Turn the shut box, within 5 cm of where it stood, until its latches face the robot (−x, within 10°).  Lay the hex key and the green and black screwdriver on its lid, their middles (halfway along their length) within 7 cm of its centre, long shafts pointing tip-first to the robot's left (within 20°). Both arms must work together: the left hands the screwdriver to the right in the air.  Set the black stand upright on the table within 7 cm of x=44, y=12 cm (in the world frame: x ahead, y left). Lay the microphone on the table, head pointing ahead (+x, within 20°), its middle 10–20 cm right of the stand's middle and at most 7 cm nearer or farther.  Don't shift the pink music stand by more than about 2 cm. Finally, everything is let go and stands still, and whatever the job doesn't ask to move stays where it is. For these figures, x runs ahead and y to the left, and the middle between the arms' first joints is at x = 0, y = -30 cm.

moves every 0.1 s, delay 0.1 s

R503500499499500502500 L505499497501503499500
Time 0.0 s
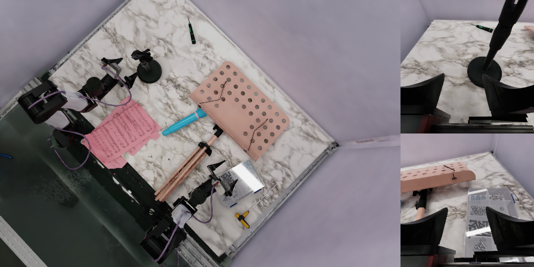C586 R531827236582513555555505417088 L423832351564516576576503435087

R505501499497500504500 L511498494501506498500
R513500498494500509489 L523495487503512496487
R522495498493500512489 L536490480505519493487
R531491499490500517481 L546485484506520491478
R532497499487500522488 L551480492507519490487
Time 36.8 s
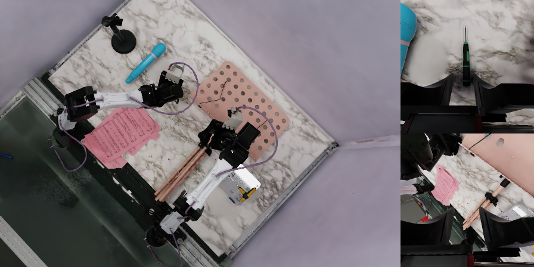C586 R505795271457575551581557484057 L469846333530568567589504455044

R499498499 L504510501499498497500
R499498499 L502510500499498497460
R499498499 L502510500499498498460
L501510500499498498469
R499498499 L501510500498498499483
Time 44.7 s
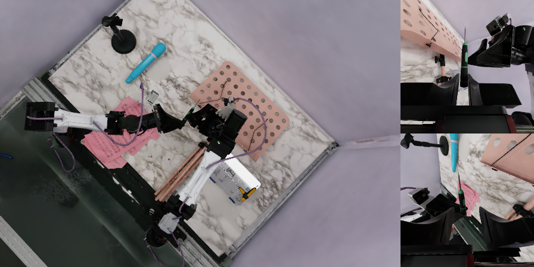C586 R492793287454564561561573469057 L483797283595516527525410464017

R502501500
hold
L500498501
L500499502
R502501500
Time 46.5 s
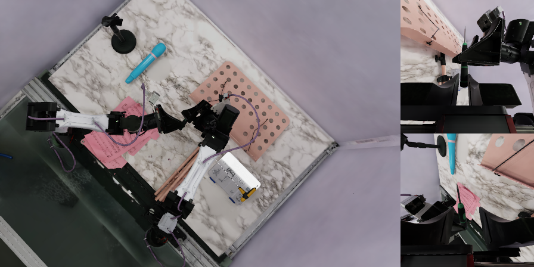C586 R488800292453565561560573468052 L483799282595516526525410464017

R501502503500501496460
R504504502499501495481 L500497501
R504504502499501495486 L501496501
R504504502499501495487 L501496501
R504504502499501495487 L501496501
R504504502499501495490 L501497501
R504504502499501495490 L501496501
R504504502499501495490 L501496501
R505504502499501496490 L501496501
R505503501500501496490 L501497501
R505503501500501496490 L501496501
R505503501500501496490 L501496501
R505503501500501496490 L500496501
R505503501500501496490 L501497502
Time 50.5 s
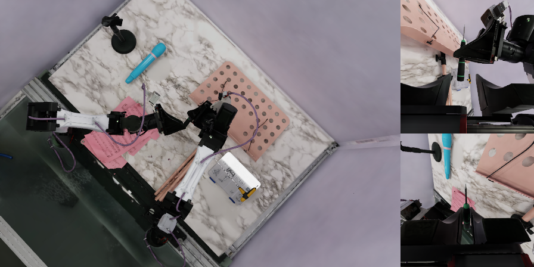C586 R490801294462568562567567468014 L483799282595516526525410464056

R489497495498498508490 L500497502
R489497495498498508490 L500497502
R489497495498498509490 L494496500
R488497495498498509490 L487495500
R492494489498498509490 L469492499502499500512
R496492484498498509490 L452489497503500500512
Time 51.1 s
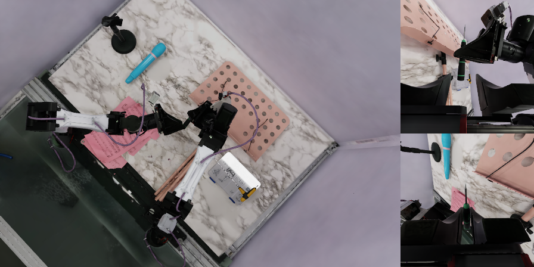C586 R490801294462568562567567467014 L481800282595517526526410464059

R507487469498496507490 L442489508513502501518
R516482455498494506490 L440495519523504504511
R522486444497485500490 L447508531532505508515
R524489441498476494490 L454518537537506511508
R521498443498467488490 L466521529533506512508
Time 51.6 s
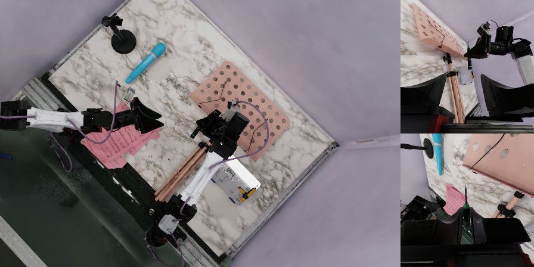C586 R503799281464572559573561470014 L459793290596508528523419445084

R517517444494462486490 L475521518528507512500
R516531442490462484490 L486517505519507510500
R518531441490463482490 L492516500512506508500
R522526441492463480490 L495515498507504507500
R524524442492462480490 L496515499504503506500
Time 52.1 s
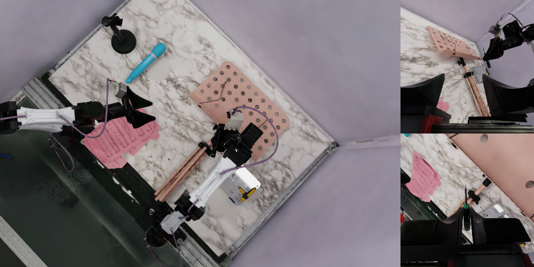C586 R514806266466584543592538499014 L454795295596507525524434429087

R525520442490461481490 L496514500503502506500
R526513444491460481490 L496513500502501505500
R526509445491460481490 L496513500502501505500
R526510444491460482490 L496513501501501505500
R526516450493463482490 L496513501501501505500
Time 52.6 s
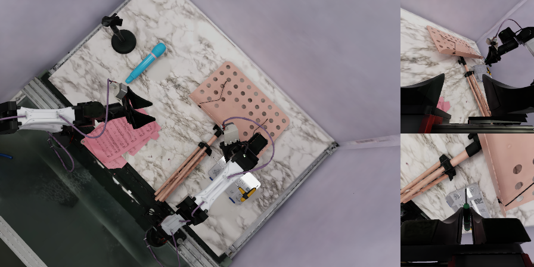C586 R529818245479596516590513543014 L454796295597508524523435427087

R526522457496466483490 L496512501501501505500
R518529471498476488490 L496512501501501505500
R512532485500484493490 L496512501501501505500
R506530497501491497490 L496512501501501505500
R500527501502496500490 L496512501501501505500
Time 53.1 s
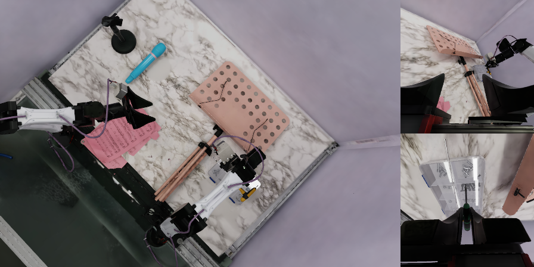C586 R536828234491599507575502566014 L454796295597508524523435427087

R496521501 L496512501502500505500
R494517500501500503490 L496512501502500505500
R492514499501501504490 L496511501501500505500
R491512498500501505490 L497509501501500504500
R488511496499501506490 L497508501501500503500
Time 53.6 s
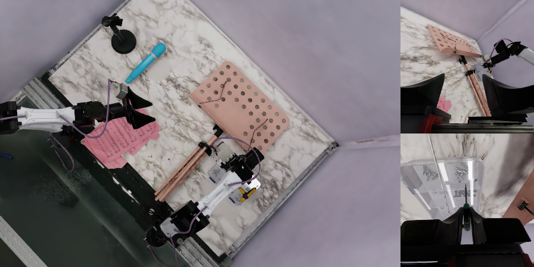C586 R539836235496600509573497569014 L454797295597510524524436427087

R488509496499501507490 L497507501
R487507495499501507490 L497507501
R486507495498501508490 L497506501
R485507494498501508521 L497505501
R485507494498501508521 L498505501
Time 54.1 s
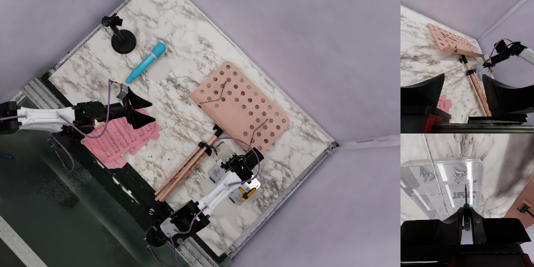C586 R539837235497600509573496569015 L454797295597510524525436427087

R485507494498501508519 L498505501
R481508491497502510500 L498505501
R481504491497502510500 L498505501
R481499491497502510500 L498505501
R481483490497502510500 L498505501
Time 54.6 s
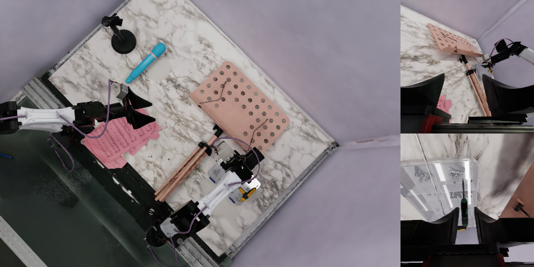C586 R541837236499599511572493569034 L454798295597510524525437427087

R481468489497502510500 L498505501
R485447486498502509519 L498503500
R490431484500502507519
R489436482500502507521
R484446480499501507508
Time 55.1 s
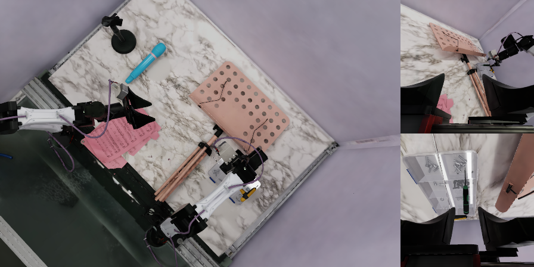C586 R541825234497600509573496568053 L453799295596511524526437426087

R480466484498500508506
R479480489498500509500
R482488492499501508500
R486489495500501506500
R488490497501501505500
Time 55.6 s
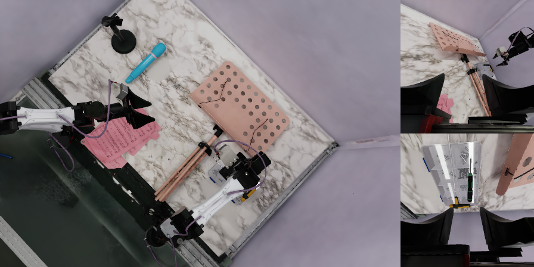C586 R539816230494600507573499568060 L453799295596511524526437426087

R489490497501501505500
R489490498501501505500
R489490498501501505500
R490490498501501504500
R490490498501501504500
R490491498501501504500
R490491498501501504500
R490491498501501504500
R490491498501501504500
R490491498501501504500
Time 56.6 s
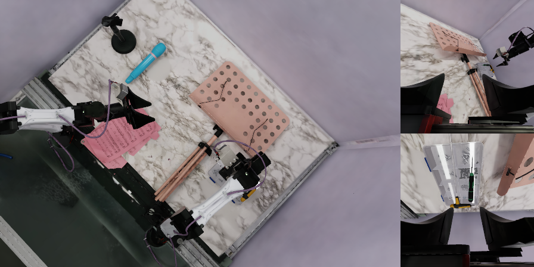C586 R539816230494600507573500569060 L453799295596511524526437426087

R491491499502501504500
R492492500502501503500
R494495500502501503500
R496496499
R497496500
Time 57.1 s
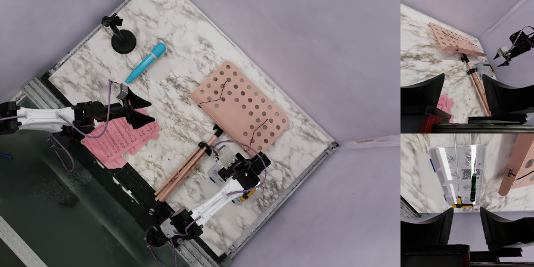C586 R537814230491599507573502569060 L453799295596511524526437426087

R497497500
R497497500
R497498500
R498498500
R498498500
R498498500
R497498500
R498498500
R498498500
R498498500
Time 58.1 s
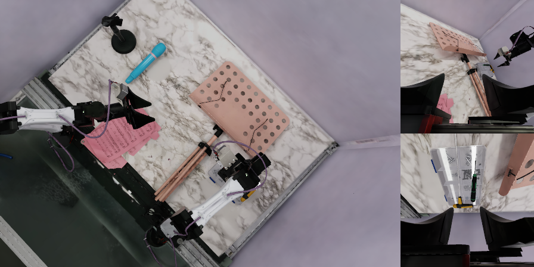C586 R537814230490599508573502568060 L453799295596511524526437426087

R498498500
R498498500
R498498500
R498498500
R498498500
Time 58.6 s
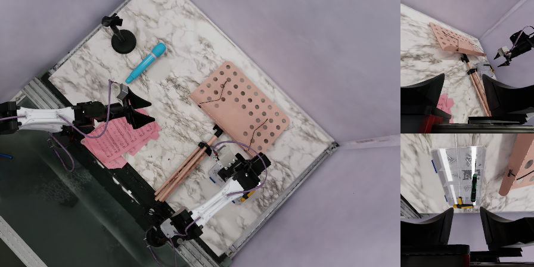C586 R537814230490599508573502568060 L453799295596511524526437426087

done
